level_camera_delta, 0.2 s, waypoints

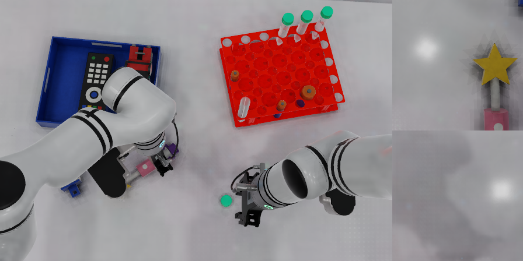R 80 874 111, -19 98 -2, -5 -3 -100, 34. L -75 917 198, 1 100 -2, -58 3 81, 24. Camera 932, 0 96 27, 100 0 0

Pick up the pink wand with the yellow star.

R500500500500500500501 L500491500500500500476
